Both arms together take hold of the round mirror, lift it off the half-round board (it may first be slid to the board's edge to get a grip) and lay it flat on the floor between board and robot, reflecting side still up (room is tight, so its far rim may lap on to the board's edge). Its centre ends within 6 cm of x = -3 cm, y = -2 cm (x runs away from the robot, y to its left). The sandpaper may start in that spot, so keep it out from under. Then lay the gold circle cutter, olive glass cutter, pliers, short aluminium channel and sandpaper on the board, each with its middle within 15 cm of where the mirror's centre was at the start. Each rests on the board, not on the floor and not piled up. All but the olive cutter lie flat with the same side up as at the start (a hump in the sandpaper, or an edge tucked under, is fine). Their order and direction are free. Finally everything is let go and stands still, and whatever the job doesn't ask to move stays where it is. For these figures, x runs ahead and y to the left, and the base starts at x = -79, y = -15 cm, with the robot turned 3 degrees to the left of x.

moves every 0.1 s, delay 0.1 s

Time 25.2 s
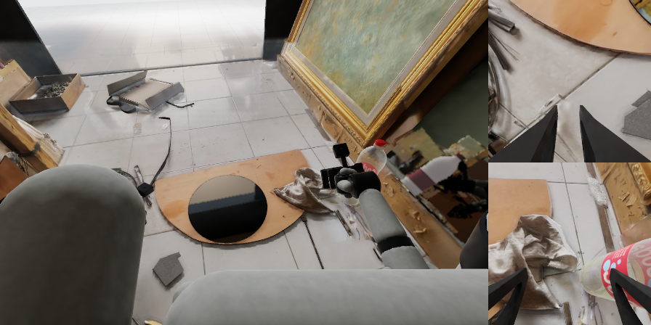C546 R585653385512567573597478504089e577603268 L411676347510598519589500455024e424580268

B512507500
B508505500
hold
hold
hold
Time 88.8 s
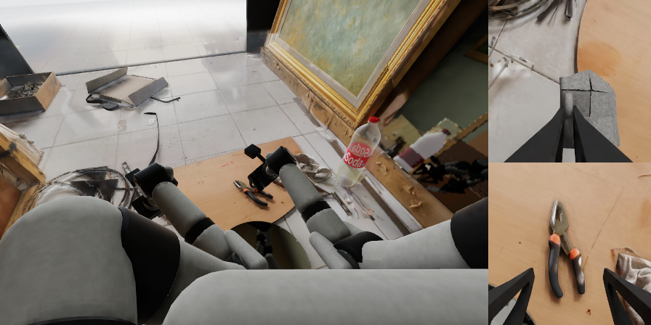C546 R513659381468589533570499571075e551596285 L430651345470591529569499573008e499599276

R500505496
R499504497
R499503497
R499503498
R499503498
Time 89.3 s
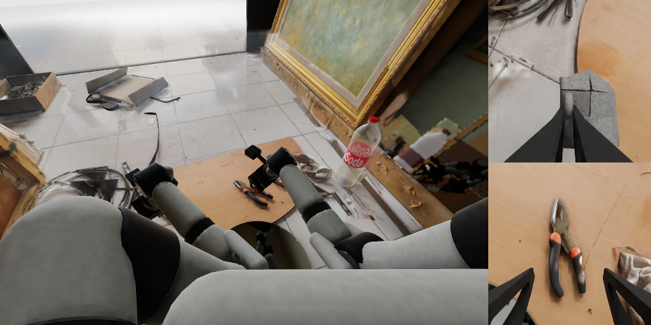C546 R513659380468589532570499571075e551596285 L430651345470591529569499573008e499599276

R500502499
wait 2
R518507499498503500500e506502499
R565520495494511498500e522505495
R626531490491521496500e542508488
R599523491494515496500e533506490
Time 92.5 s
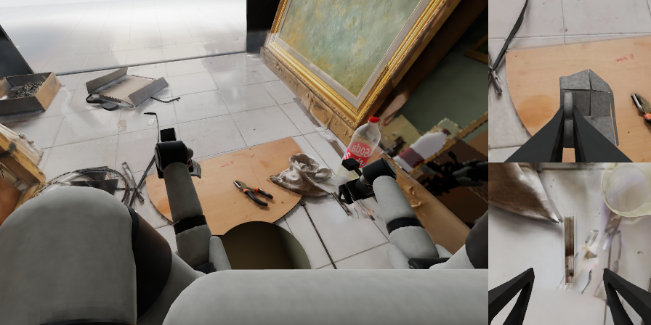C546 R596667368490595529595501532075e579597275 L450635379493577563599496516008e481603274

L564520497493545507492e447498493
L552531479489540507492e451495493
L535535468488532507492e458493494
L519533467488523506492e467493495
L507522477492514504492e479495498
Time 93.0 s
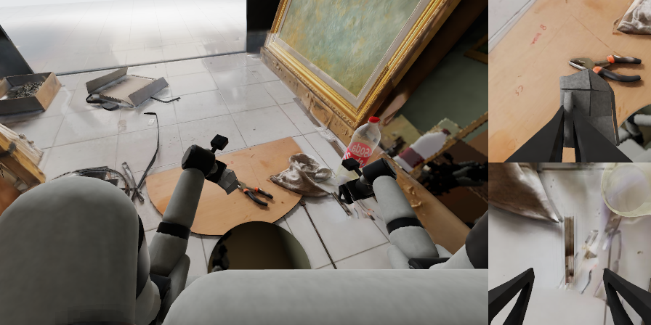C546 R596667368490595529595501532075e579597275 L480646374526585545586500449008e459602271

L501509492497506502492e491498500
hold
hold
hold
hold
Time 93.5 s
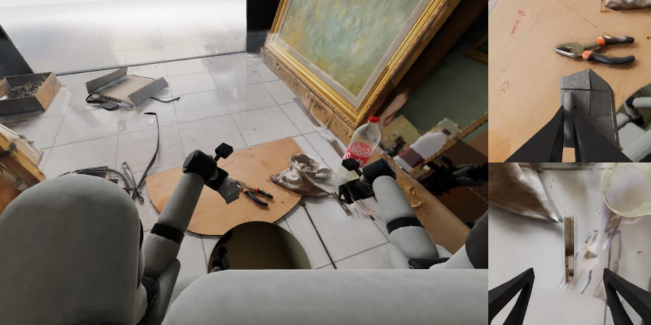C546 R596667368490595529595501532075e579597275 L481649370528588539581500442008e455601270

hold
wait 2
R500507500500500500494 L492514503500500500504
R500514501500499500494 L485527507
R500513501500499500491 L486524505
R503515499499500500488 L486518509
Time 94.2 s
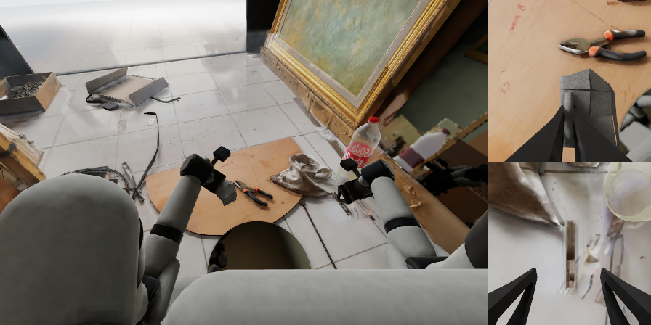C546 R595669369489595530594501533068e578597276 L477655372528588538581500441009e455601271

R503515502500500500488 L483517516
R502517501500500500488 L476524517
R500515501500500500490 L479525516
R500512502500500500492 L487524515
R501510502 L489523514
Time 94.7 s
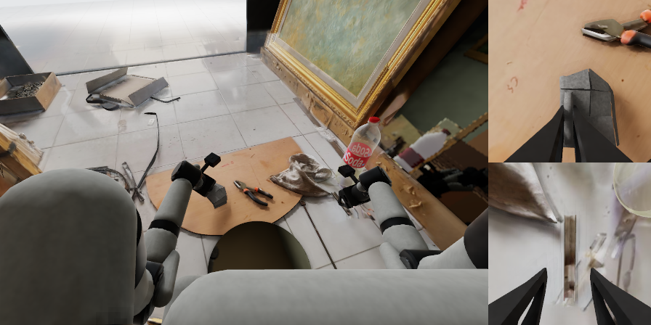C546 R595677369489595529594501534046e576597279 L468667377528589537580500440009e457599276

R501509502 L491520512
R500509502 L492519510
R500509501 L495515509
R501508502 L496513507
R502505501500500500494 L499505506501499500517
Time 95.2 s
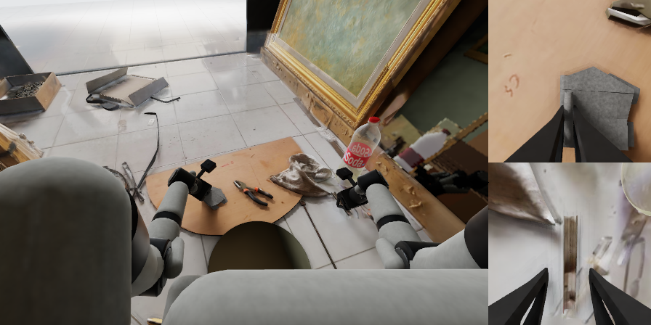C546 R595681369489595529594500534044e575595281 L464678380529588537580499441009e459595283

R501502501500500500494 L500503502500499500517
R501501501501500500488 L500502500500499500512
R501501500501500500488 L500503499
R501502500500500500488 L500503499
R502502499500501500488 L500503499
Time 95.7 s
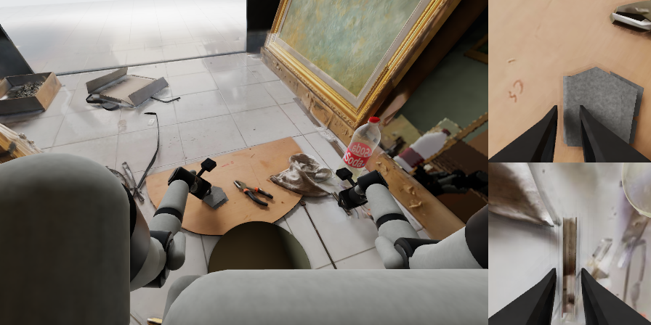C546 R595681370489595529594500534025e575595282 L464678382529588538580499440024e460593286

R501501500500500500488 L500502499
R500502499500500500490
R500501500500500500492
R500501500500500500495 L499502499
R500501500500500500493 L499502499
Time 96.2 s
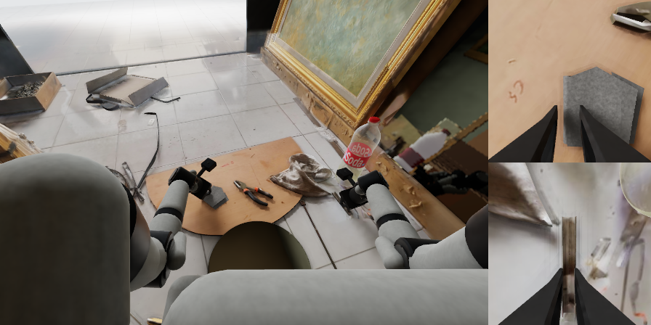C546 R596681370489595530594500534012e575595282 L464678382529588538581499441024e460593286

R500501500500500500504
L500502499
R502498495 L498495501
R505495490 L495488502
R505486486 L494477503
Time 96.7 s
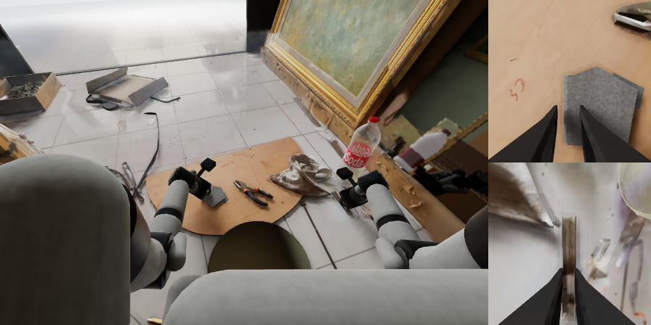C546 R595680370489594531594500534012e575596281 L463677382528588538581500442024e460594285

R506480484 L496471502
R504466489 L498464498
R503457492 L497462494
R503473495 L498477495
R502493496 L500494498
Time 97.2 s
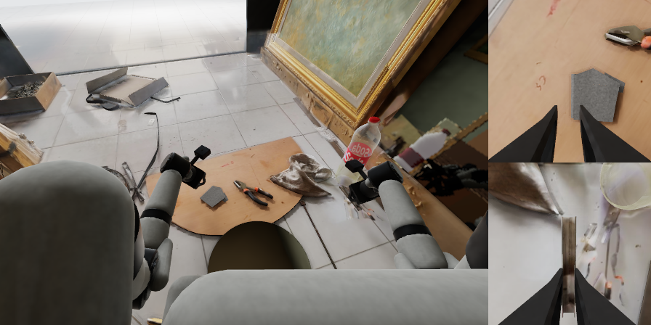C546 R598664366489594531594500534012e581599271 L460661382527588539582501442024e454596279

R499506494 L504503497
R498505495 L504502498
R498503498 L503501499
R498503498 L503501500
R499502498 L502500501
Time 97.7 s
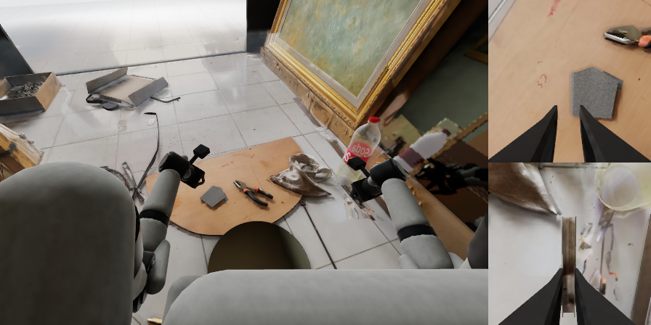C546 R598663365489595531594500534012e583599270 L460660382527588539581500442024e453596278

R501502498
hold
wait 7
L475501497e490498498
L427496492e470490494
L404491489e464487492
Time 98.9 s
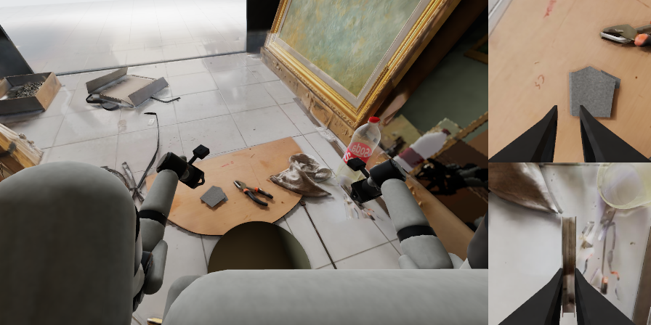C546 R598663365489595530594500534012e583599270 L456660381531587538580498439024e451595278

L434493492499497503500e477491495
L487497500
L512502502
L506501501
hold
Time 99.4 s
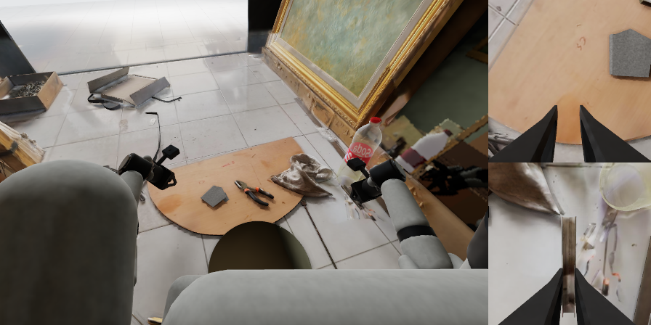C546 R598663365489595530594500534012e583599270 L435658378528588538581499441024e443592276

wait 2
R491502503500497501500e498501502
R464508509500489503500e491502505
R427513515501478505500e482504509
R389514518501469508500e472505513
R366507515502461509500e466503517
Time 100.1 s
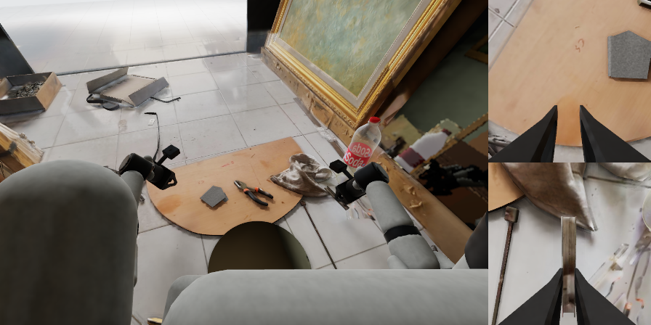C546 R579668367479594526585504553012e578599272 L435658378528588538581499441024e443592276

R353497507504456509500e463501518
R348487496505453508500e461498518
R355480484505453506500e461495518
R372475476506455504500e464493516
R397474473507461502500e470493513
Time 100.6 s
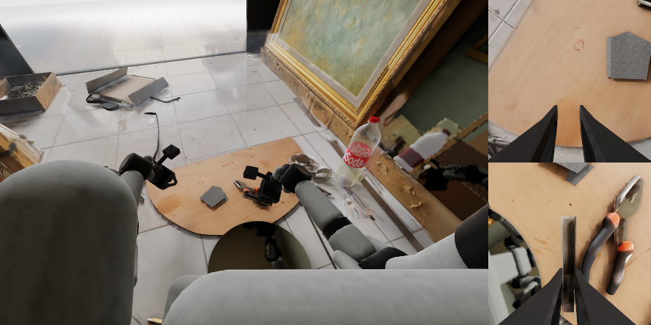C546 R507665362456590503520507598012e561599279 L435658378528588538581499441024e443592276

R426479476506470500500e477494509
R458487485504482499500e485496506
R486496495502493499500e495498503
hold
R501502501
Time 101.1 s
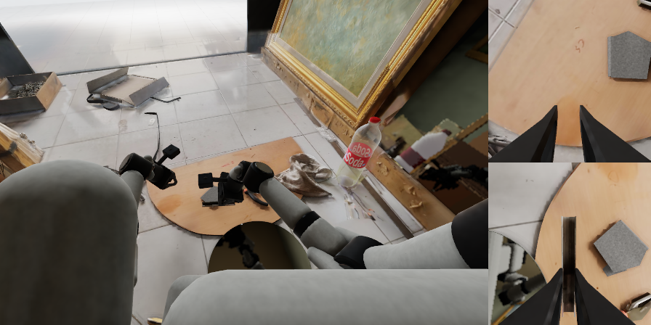C546 R480657354455589493484500599012e552597283 L435658378528588538581499441024e443592276

hold
hold
hold
hold
hold
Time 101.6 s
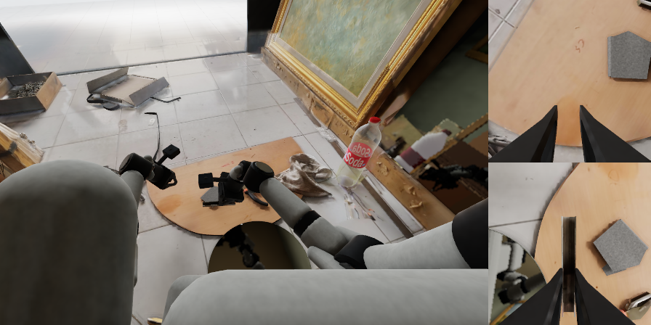C546 R480657354456589493484500599012e552597283 L435658378528588538581499441024e443592276

hold
R499516498
R499531497
R500525498
R500524498
R497527500
R497526500
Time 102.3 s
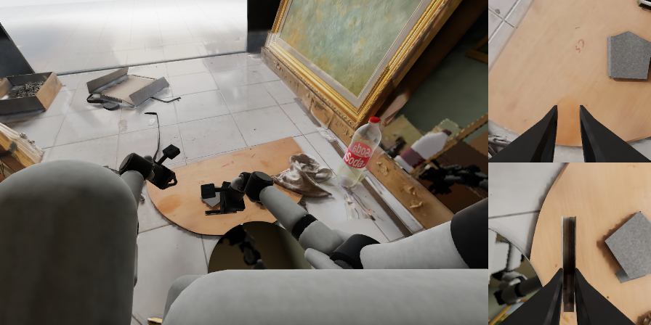C546 R481669352457590492483500598012e550596283 L435658378528588538581499441024e443592276

R498520500
R497514503
R494510504
R496505504501501501516
R499503501500501501516
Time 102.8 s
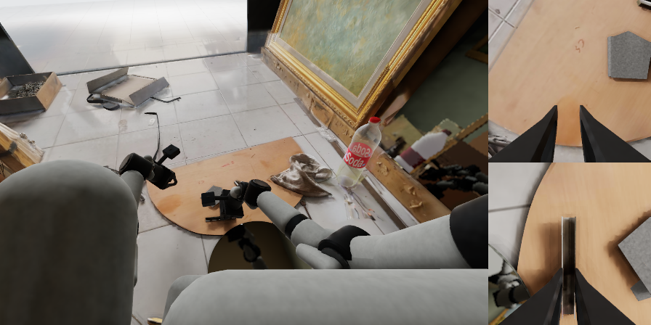C546 R479678352456590492483500599014e545594286 L435658378528588538581499441024e443592276

R500501501500501501511
R500502501
R500501501
hold
R500494501
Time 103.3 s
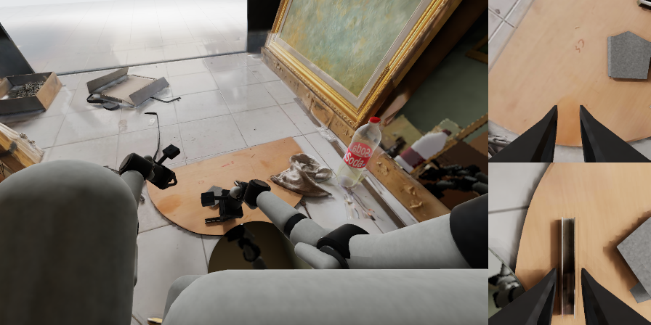C546 R479678352456589492483500599027e545594286 L435658378528588538581499441024e443592276

R500487501
R502478500
R503474498
R507469498
R508466497
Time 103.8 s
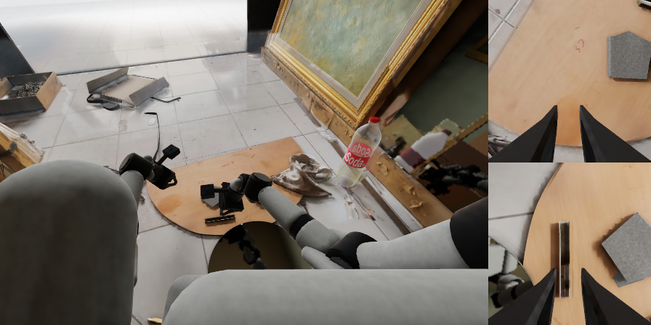C546 R480668354456589494484499599027e549596284 L435658378528588538581499441024e443592276

R506479497
R502495497
R500503496
R500503496
R500503496
R500503496
R500503497
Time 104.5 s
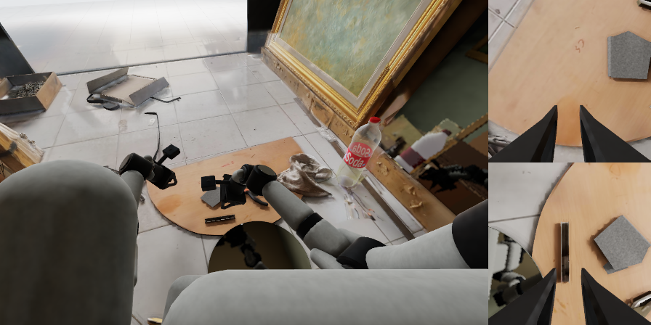C546 R482660354455589494484498599027e553597282 L435658378528588538581499441024e443592276

R500502498
R500502499
R500502499
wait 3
L497502499501501501500e499502498
L490504496501502504500e494501494
L478506490501504509500e488500489
L465509483501506514500e480498483
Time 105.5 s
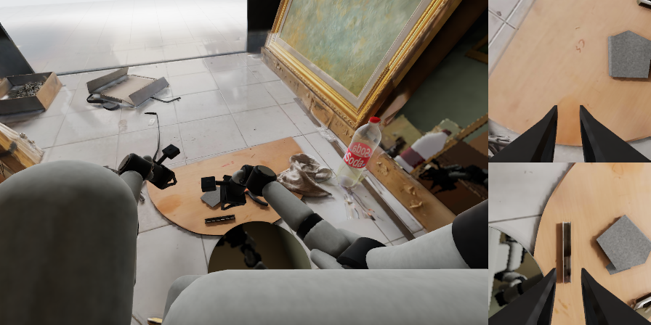C546 R482660353455589494484499599027e553597282 L434658378527588538580502440024e441591275

L459511477502509517500e475495478
L455512472502511519500e471492474
L455511468501514520500e469488472
L458510465501518520500e467483471
L464509462500521519500e467477471
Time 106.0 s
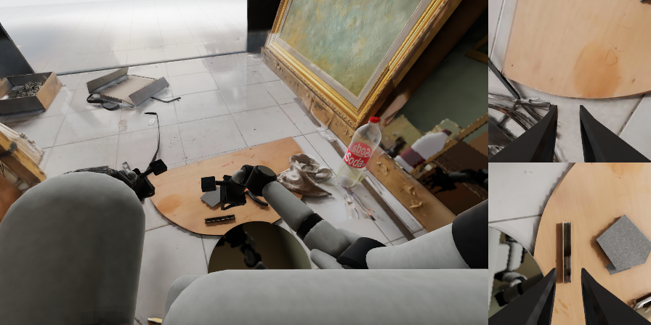C546 R482660353455589494484499599027e553597282 L415661367508592539562526426024e429587264

L469510457498523518500e467472473
L478511453497526516500e469467476
L486511449495527513500e472463479
L493512444493528510500e475460484
L500512439491528507500e479457490
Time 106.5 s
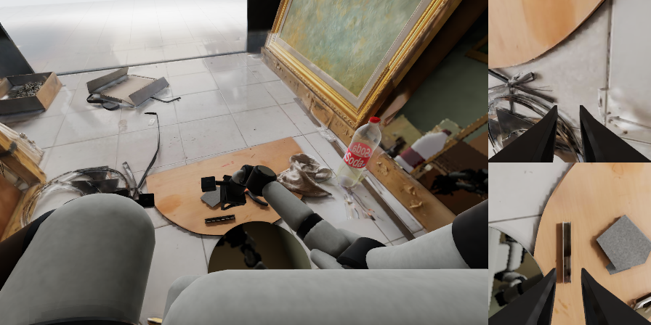C546 R482660353455589494484499599027e553597282 L405664346500594535516534407024e414572253

L505512434489527504500e483457495
L509511431488526501500e487458501
L511508430487524498500e491460506
L512504430486521496500e495464509
L510499436487518496500e497467512
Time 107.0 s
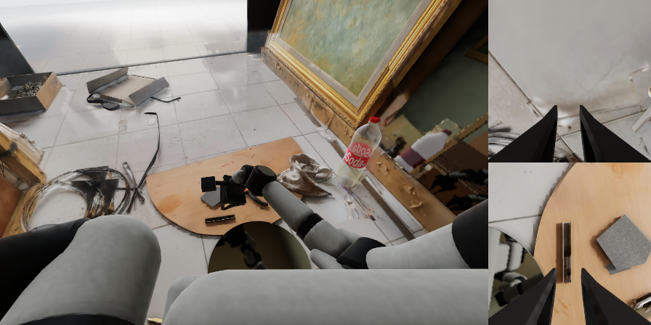C546 R482660353455589494484499599027e553597282 L411669313511598514473516405024e407552252

L509494445488515495500e499471513
L507491455490512495500e501476516
L506496453489509496500e502482514
L506499459491506496500e502489509
L505498478495504497500e502494506
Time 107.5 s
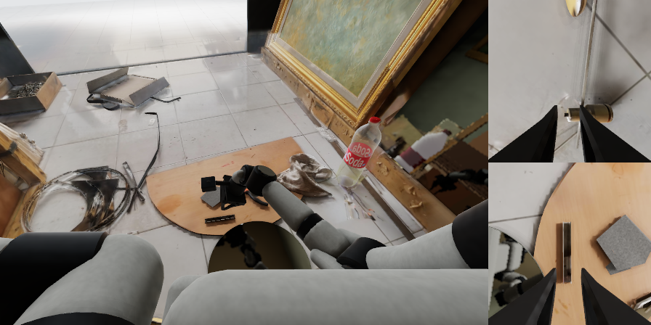C546 R482660353455589494484499599027e553597282 L416666289520598492453502412024e407540258

L500499493e501497503
L500500498
L501501498
hold
hold
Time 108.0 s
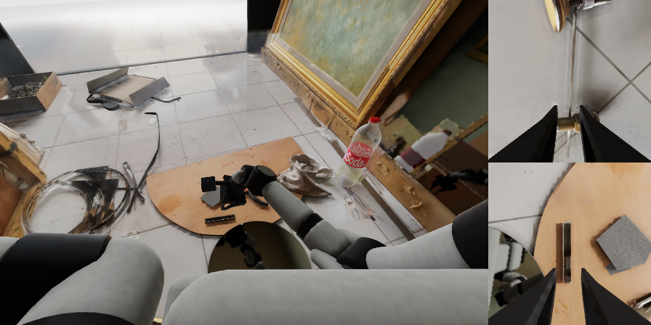C546 R482660353455589494484499599027e553597282 L417666285521597488451499413024e408538259

hold
R503500503500502501500e501501500
R512499511501507504500e507504496
R529497522502514509500e515508490
R550493535505522512500e525512484
R569488542509526513500e531513479
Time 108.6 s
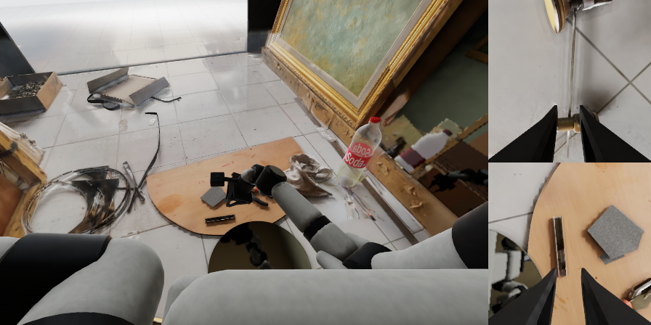C546 R489659359447585501497498600027e557599279 L417666285521597488451500413024e408538259

R586481544512529513500e535512474
R603472543515531512500e538510471
R612460537519530509500e540507468
R614447528521528506500e539503467
R607437517522525503500e538499468
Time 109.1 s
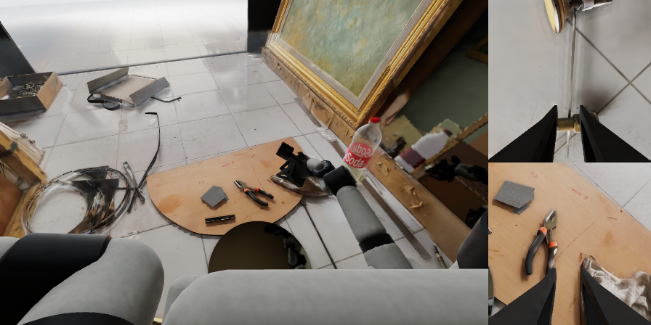C546 R537643381443565551550479584027e574603267 L417666285521597488451500413024e408538259

R593431508522521501500e535496470
R573432500521515499500e530494474
R553440495517511498500e524494479
R534452494513507498500e518494484
R518471495508504498500e511497491
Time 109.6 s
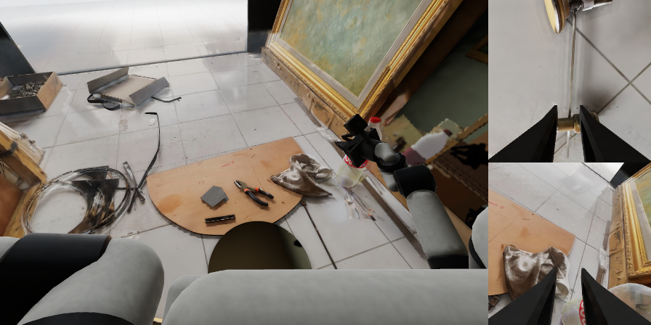C546 R576610384463540584573456553027e589601254 L417666285521597488451500413024e408538259

R507489497503502499500e504499496
R501498499
hold
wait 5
R512510496498503501500e500502496
R544540482491512503500e499504484
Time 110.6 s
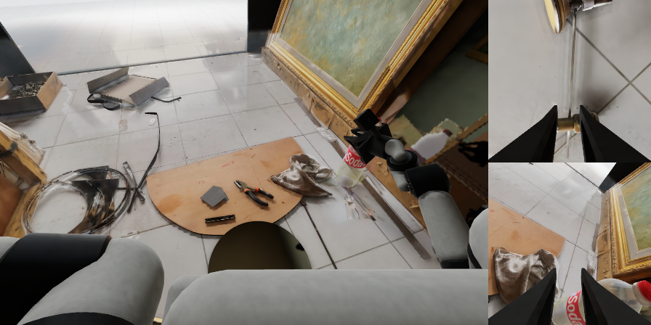C546 R580606383466536587574453548027e592600251 L417666285521597488451500413024e408538259

R585580457482524506500e498506467
R615614422473534509500e496506453
R573582439481523506500e497504467
R571577421481524506500e496501464
R585574392479530506500e495498458
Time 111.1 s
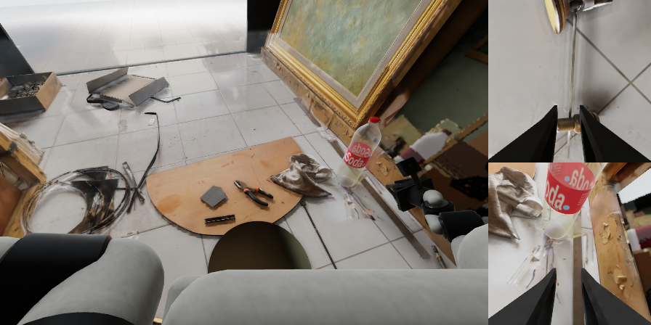C546 R619640358496559581593473525027e590601236 L417666285521597488451500413024e408538259

R572557412483524502500e497497468
R550559404482521504500e495496468
R544540409486521504500e495495471
R548526418488519500500e497494476
R514520458493508502500e498498487
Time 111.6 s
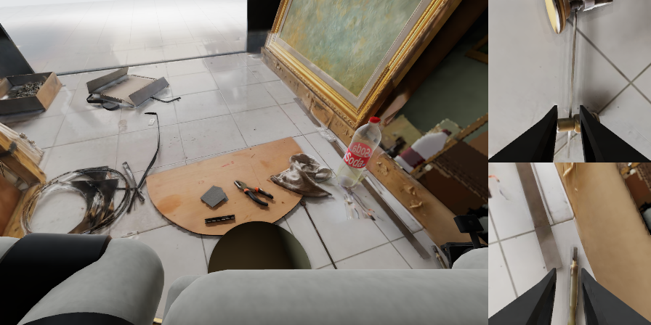C546 R653663314523578558597479490027e589600222 L417666285521597488451500413024e408538259

R498509490498501502500
R500500502
R500500503
R499501502
R499501502
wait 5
R501514501 L497514500500501500508
R502526502 L496527499500503500508
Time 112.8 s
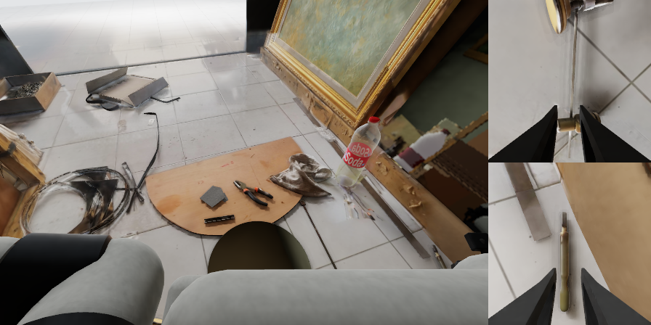C546 R655667307523581554597480487027e589599219 L417666286521597488450500413025e408539258

R503529501 L495532494499503501509
R505524500499500499500 L500529487498502499505
R504516503 L501522491
R502513502 L499516497
R503510501 L500514496
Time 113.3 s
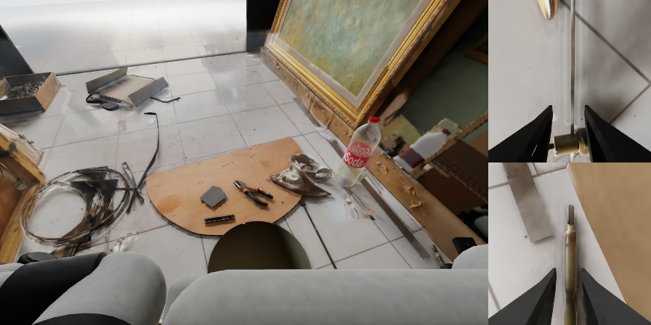C546 R655678308522581554597481488027e590600224 L416677285522597488447501415035e407553250

R502512500 L499513496
R501508500500500499494 L499510496499500501494
R501504500500500499494 L499506497499500501494
R501501499500500499488 L498502499500500501488
R501502499500500500488 L497502499500500501488
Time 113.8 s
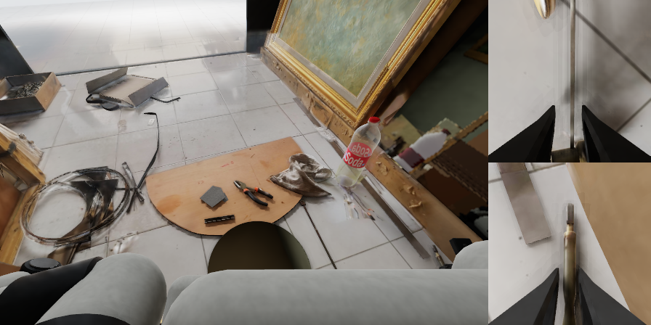C546 R656680309523581554597480488019e590600227 L417680285522597488447501415027e408559245

R501502498500500500490 L498502498499500501488
R500502498500500500492 L499502498499500500490
R500503498500500500495 L499502499500500500492
R500502498500500500495 L498502499500500501494
R500502498499500500504 L499501500500500501495
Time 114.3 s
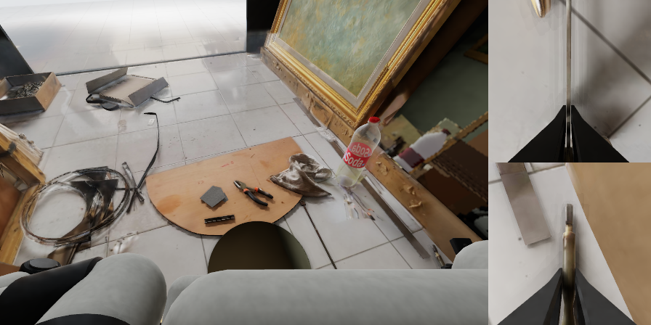C546 R656680309523580555597480489013e590600227 L416680284521597487447500415005e408559245

R500502499 L499501499500500500495
hold
R499496499 L501496499500500500504
R499490498 L500490499
R499480496 L501478501
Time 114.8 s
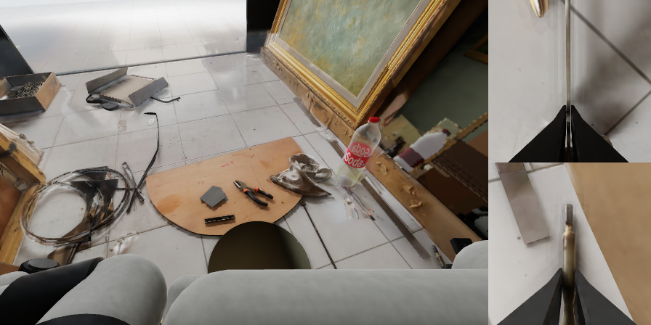C546 R656680309524581554597480488013e590600226 L415680284520597487447500415005e408556247

R498471496 L500470504
R496464495 L496460511
R495461492e490499480 L494454514
R496476494e492501488 L496468513
R497493498 L498487509
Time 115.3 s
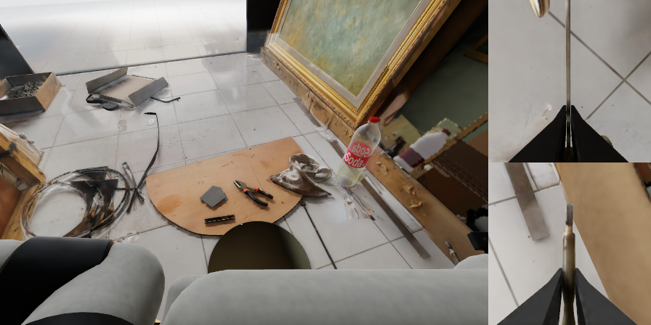C546 R656663306524581554597479488013e588599218 L415665283520597486447499415005e408538260

R495504499 L502498504
R496504499 L503499502
R497502501 L503499503
R498502501 L504499503
R499502500 L503500501
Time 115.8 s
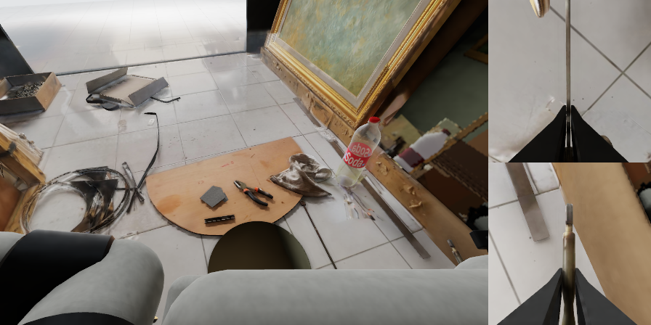C546 R655662306524581554597479489013e587599217 L414663284519597487447499415005e408535261

L503500502
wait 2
L499501504501499500500e500502499
L495502514504496502500e499504496
L489503528508492504500e498507492
L482504543511487506500e497511489
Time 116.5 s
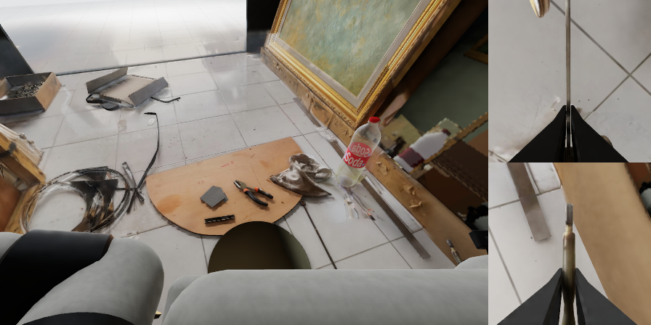C546 R655663306524581554597479489013e587599217 L415663288520598491450503414005e408536260

L476503552513483508500e497515488
L474501559515479508500e497519487
L473497566517475507500e498523488
L472495568517472506500e500527491
L477493569516470504500e502532495
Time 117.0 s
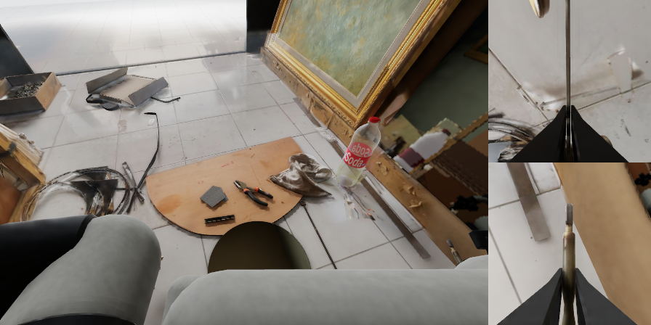C546 R655663306524581554597479489013e587599217 L403664314506598520481521404005e407544255

L482491568514469502500e505535500
L487491563512468499500e509536507
L497492560510468495500e512535515
L511493557507469491500e516535521
L523493555504471489500e520532527
